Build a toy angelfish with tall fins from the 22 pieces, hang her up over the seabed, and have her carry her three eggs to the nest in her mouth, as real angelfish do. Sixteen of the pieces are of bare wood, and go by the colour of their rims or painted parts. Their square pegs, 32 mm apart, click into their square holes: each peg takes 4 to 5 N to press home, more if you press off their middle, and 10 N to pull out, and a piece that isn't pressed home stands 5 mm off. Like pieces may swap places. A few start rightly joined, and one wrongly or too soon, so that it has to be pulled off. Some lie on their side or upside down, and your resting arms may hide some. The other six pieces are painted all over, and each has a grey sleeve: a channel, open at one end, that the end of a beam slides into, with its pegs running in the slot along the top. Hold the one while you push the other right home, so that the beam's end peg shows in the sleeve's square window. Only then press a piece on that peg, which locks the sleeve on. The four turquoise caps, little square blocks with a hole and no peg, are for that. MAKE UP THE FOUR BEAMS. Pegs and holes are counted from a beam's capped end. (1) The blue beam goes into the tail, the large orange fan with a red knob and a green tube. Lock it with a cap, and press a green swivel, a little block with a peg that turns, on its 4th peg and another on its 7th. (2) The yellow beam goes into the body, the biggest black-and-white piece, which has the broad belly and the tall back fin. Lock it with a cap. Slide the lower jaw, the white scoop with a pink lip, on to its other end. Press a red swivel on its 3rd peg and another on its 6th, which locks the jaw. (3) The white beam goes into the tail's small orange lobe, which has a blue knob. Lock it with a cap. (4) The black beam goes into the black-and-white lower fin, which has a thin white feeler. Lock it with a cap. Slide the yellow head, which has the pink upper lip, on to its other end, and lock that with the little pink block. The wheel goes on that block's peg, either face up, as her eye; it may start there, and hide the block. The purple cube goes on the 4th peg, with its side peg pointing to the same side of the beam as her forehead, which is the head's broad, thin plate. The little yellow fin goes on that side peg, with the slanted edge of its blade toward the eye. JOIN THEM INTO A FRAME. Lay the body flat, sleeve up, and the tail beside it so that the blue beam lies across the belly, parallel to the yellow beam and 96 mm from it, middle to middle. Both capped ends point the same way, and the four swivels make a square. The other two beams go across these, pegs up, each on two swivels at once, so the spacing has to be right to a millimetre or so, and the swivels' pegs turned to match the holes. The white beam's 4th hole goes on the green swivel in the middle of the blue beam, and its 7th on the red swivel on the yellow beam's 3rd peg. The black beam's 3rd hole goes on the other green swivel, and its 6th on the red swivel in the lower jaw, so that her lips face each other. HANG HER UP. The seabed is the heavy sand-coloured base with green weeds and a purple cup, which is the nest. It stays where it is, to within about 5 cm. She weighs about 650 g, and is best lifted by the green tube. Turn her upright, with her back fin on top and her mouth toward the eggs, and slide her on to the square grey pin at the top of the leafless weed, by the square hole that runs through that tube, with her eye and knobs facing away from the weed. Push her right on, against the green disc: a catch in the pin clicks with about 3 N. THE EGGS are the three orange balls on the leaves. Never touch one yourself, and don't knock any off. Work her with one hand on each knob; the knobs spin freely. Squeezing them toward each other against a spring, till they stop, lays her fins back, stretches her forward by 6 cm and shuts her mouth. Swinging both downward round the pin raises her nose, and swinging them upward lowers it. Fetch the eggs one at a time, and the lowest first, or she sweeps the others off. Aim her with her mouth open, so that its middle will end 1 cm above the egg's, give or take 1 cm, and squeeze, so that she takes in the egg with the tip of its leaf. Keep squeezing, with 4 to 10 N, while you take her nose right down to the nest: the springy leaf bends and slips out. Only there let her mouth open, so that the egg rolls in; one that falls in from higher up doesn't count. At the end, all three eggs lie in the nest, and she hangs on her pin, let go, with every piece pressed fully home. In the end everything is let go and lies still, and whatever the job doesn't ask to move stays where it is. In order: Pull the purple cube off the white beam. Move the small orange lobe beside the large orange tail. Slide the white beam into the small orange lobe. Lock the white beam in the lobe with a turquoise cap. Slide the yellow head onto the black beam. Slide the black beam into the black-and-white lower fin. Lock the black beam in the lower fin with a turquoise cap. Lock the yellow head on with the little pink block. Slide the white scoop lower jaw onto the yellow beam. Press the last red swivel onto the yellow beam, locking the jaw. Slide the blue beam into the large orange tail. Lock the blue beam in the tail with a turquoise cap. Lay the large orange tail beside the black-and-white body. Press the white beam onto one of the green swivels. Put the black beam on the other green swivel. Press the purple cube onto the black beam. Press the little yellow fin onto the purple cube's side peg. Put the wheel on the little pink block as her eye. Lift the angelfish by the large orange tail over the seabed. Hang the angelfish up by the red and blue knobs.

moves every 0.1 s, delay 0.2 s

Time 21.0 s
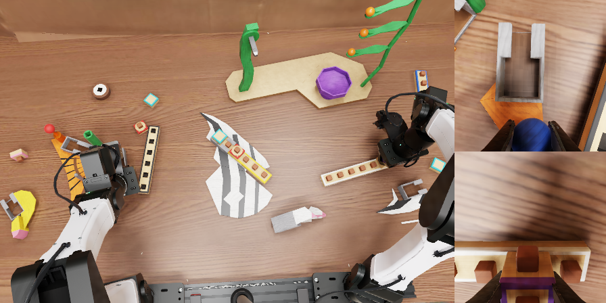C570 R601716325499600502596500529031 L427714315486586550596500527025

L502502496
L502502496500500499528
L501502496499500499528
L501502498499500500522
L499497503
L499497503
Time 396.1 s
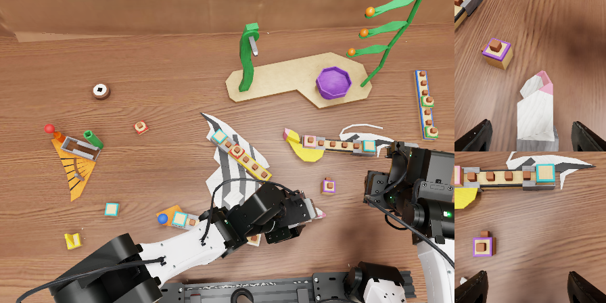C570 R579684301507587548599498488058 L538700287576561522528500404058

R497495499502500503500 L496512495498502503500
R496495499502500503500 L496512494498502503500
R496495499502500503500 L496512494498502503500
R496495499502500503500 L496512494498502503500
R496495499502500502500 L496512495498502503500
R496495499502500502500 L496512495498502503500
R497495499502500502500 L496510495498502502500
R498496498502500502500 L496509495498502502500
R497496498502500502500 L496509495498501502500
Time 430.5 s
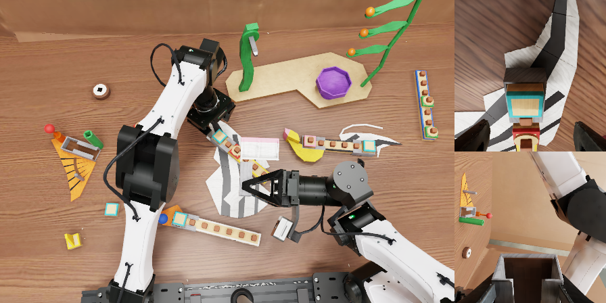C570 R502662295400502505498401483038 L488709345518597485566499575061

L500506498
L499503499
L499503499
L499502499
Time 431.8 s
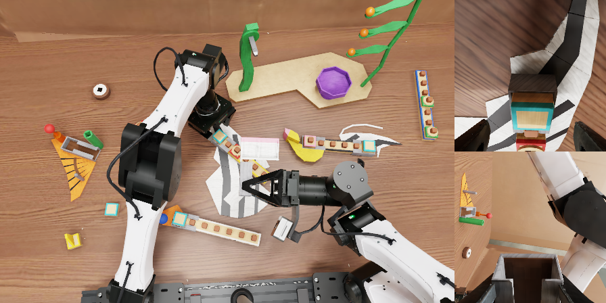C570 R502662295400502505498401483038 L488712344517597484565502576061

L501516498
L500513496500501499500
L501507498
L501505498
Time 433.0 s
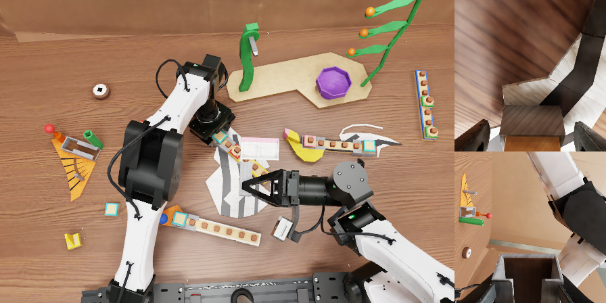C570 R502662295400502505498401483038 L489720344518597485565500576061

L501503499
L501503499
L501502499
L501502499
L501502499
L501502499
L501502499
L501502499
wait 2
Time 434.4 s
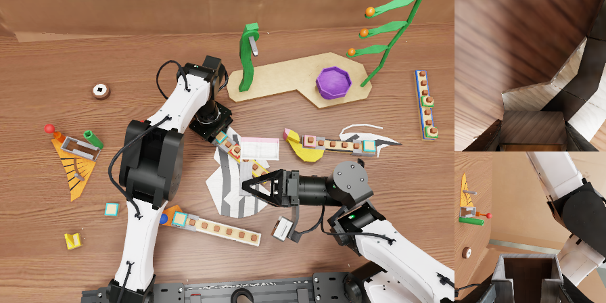C570 R502662295400502505498401483038 L489721344518597485565500576038

L500500500500500500463
L500500500500500500463
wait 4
R508498499498501499490 L501485503504500498490
R516496498497502499490 L502470505508500496490
R523491496499502499490 L503456508512499494490
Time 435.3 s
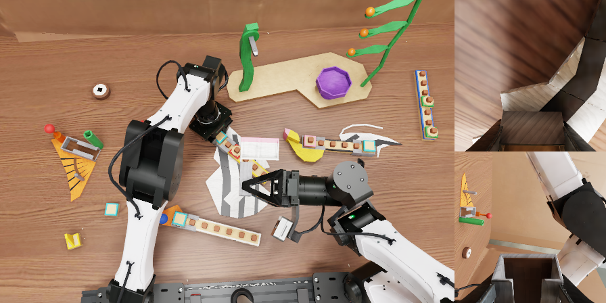C570 R503663295400503506496401486038 L488721344518597485565500576038

R520490495500501500490 L503452510513499494490
R515492495497503498490 L503441510513497494490
R512494497494506496490 L502435508511495494490
R512489500495508496490 L500433506510493494490
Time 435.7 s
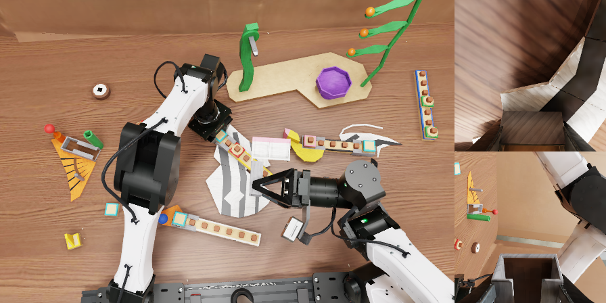C570 R508662294401506509493401493038 L489715345520598491565493576038

R514487505497511495490 L498431503507491495490
R515491507496513494490 L498428502506491495490
R515493507497513494490 L497429505506490495490
R515493508496513494490 L493428505507490495490
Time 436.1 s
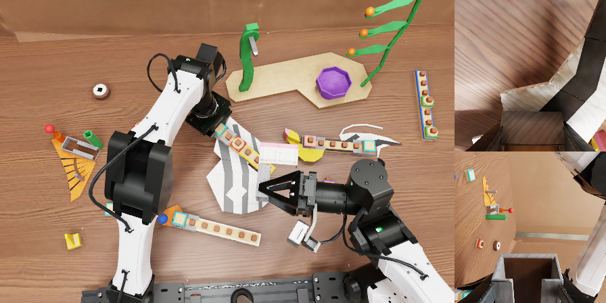C570 R512662293402516515485401507038 L488703343521598494562492578038

R515495509495513494490 L488428502507489495490
R515495509495513494490 L486430501507489495490
R515495508495513493490 L479435497507489495490
R516495508494513493490 L473441494507490495490
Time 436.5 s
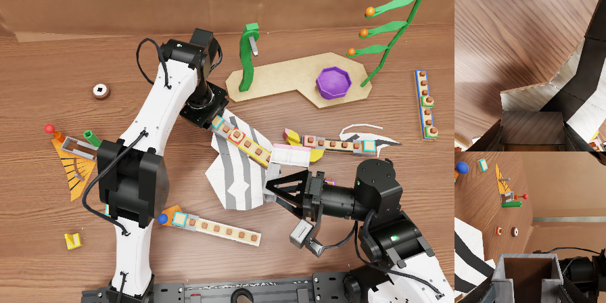C570 R516662294407527525478405521038 L485688342521598495554493584038

R516495508494513494490 L470446490506490495490
R516496508494513494490 L466457486506490496490
R515497507493513494490 L464469481505491496490
R515497507493513494490 L462478478503492497490
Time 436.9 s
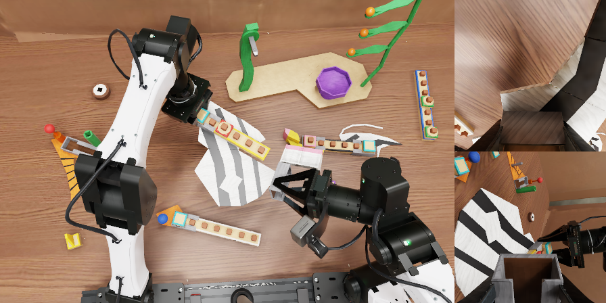C570 R520662294413537531473409532038 L476679340521598498547491588038

R512496507496510496490 L473480486504494497490
R512497506495510496490 L474481485505495497490
R514499504492511495490 L472481480506495497490
R516499505491513494490 L465480475506494497490
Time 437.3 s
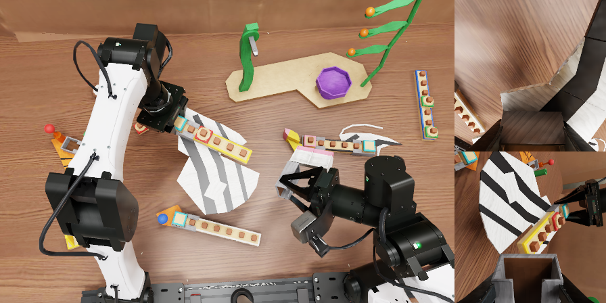C570 R523662295419545537471414541038 L465678334521598497540494591038

R512497505495510496490 L476478483507495497490
R513500506494511495490 L492479477507496497490
R515503505490512494490 L503483468506495497490
R515503505490512494490 L506483464505494497490
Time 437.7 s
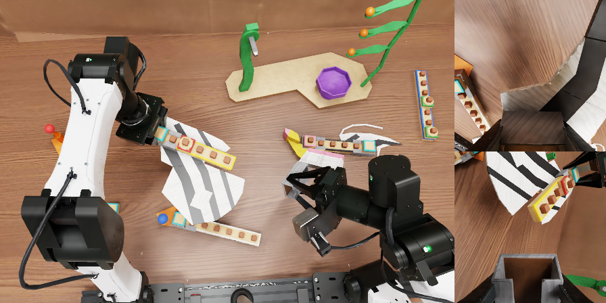C570 R527662295426553540470419551038 L456677327521598500534493594038

R514503506491513494490 L518481470505492496490
R514505505490513494490 L530484475504491495490
R515505505490514494490 L538488475503491494490
R514508504488515493490 L534496477501489494490
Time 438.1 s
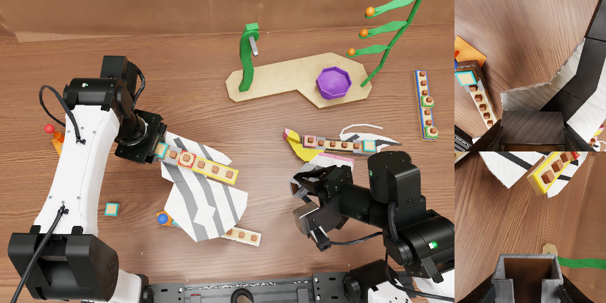C570 R532664296435564542471429564038 L460676316521598502530491595038

R514511503486516492490 L530503479499488495490
R513514503484518491490 L519507486496489497490
R512516503484519490490 L510507491495491498490
R510517503484519490490 L504506497495493499490
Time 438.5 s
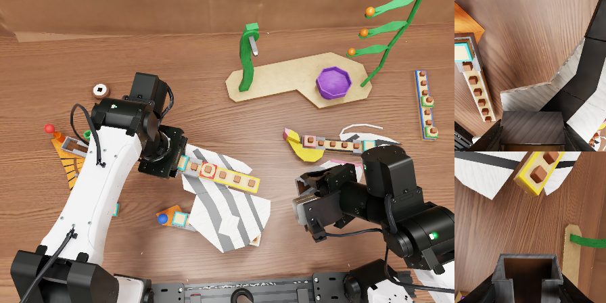C570 R536668296450578538475445580038 L470681310522598500523494597038

R508518503485520490490 L503510498494496500490
R507518502484521490490 L503513498494498500490
R506517501485521490490 L503514498496498500490
R506517502485521489490 L503507499
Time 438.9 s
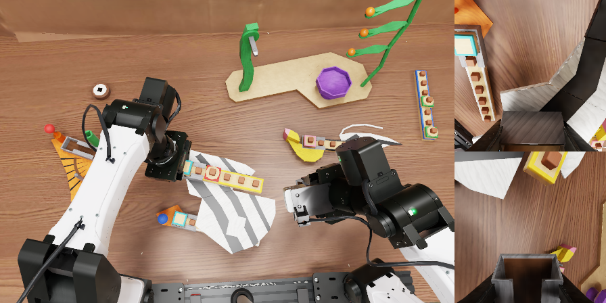C570 R537674296464589530482462591038 L470685309521598495520501598038

R506517502485521489490 L503501498
R505516502485521490490 L502496499
R504516502485521490490 L502496500
R501516501485520490490 L502495500
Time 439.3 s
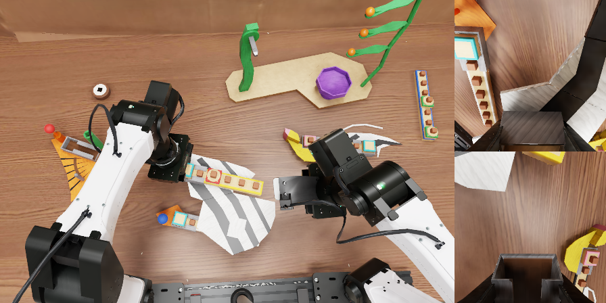C570 R538681296482597517496482598038 L470688309521598493519503598038

R498516501485520490490 L502496500
R493512502488517492490 L502496500
R489508503491514494490 L502496500
R486503503496509497490 L502496500
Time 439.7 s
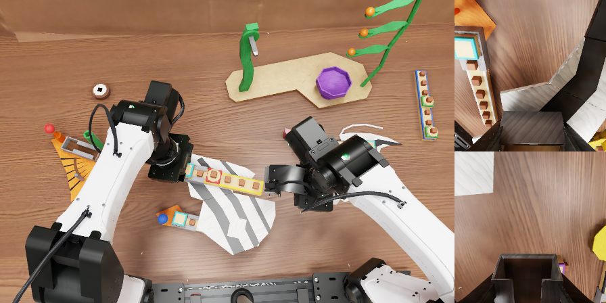C570 R536686296496600502515499599038 L470688309521598493519503598038

R486501503498506498490 L502495500
R488500502499504499490 L502496500
R494500501499503499490 L502496500
R496501500 L501496500
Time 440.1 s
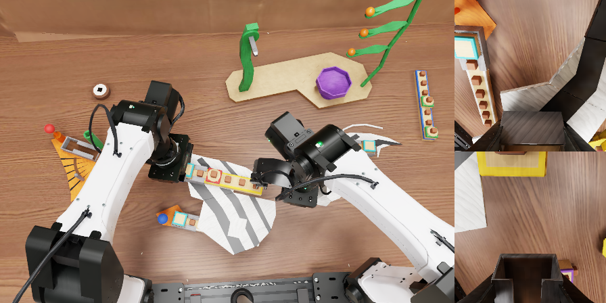C570 R532687297498600500520501598038 L470688309521598493518503598038

R495500500 L501496500
R493501501 L501496500
R493501501 L501496500
R493501501 L501496500
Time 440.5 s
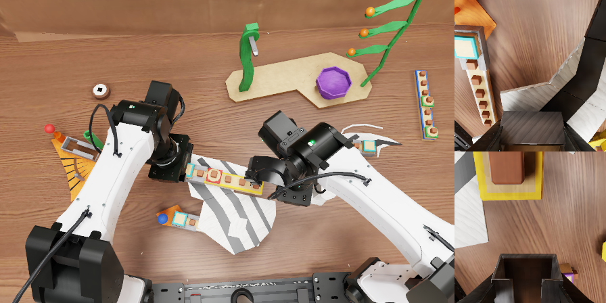C570 R529687298498600500521501598038 L470688309521598493518503598038

R496500500 L501496500
L501496500
L501496500
L501496500
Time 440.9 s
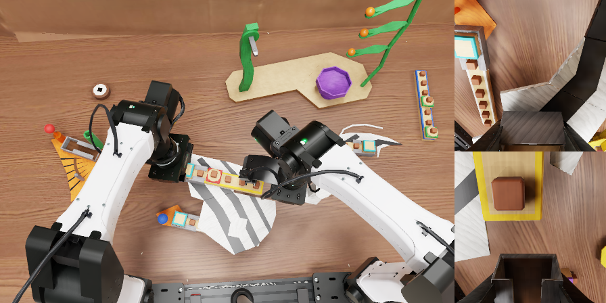C570 R527687298498600500521501598038 L470688309521598493518503598038

R501501499 L501496500
L501496500
L501498500
hold
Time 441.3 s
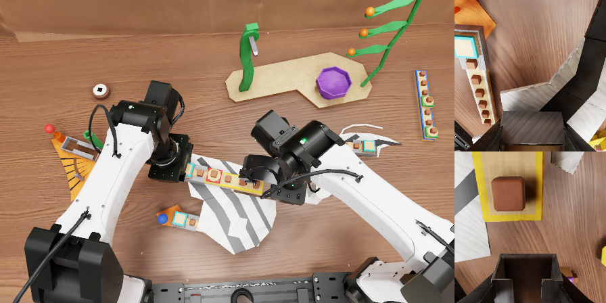C570 R528687298498600499521501598038 L470687309521598494518502598038

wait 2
R496501499499499500490
R492502498498499500490
R490503498497499501490
R494502498
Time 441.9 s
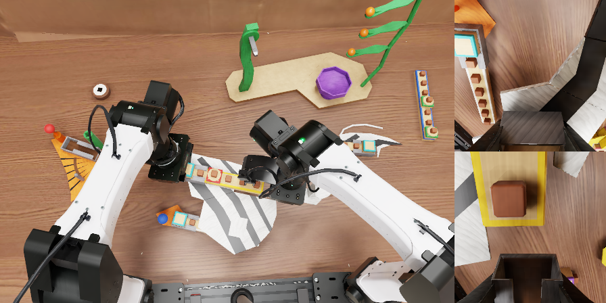C570 R527687298499600499520502598038 L470687309521597494518502598038

R493501498497500502490
R491501497497500502490
R489502497496500503490
R489502496496500503490
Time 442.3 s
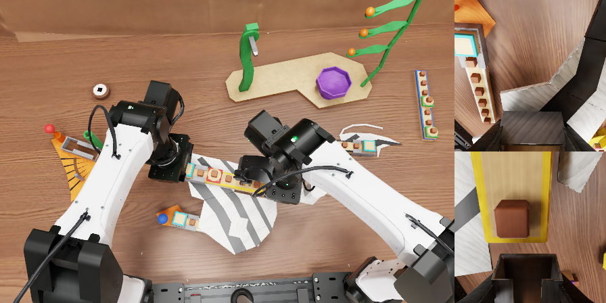C570 R525688298500600497520503598038 L470687309522597494518502598038

R492501496496500503490
R494500496497500502490
R496500496
R497500497
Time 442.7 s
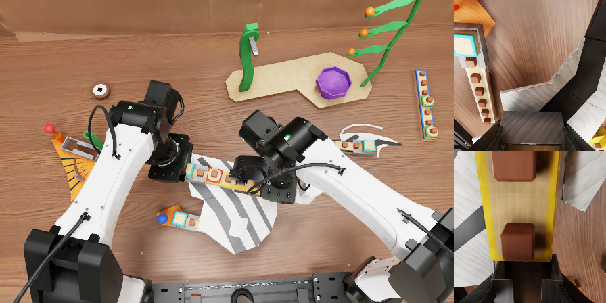C570 R523688298499600495520505598038 L470687309522597494518502598038

R497500497
R497500497
R497500497
R497500497
R497500497
R498500498
R499500499
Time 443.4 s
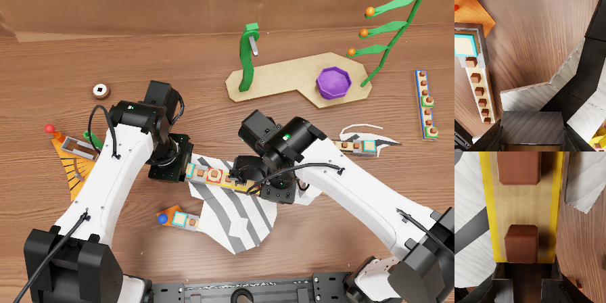C570 R523688297499600494520506598038 L470687309522597494518502598038

hold
hold
hold
R498500501
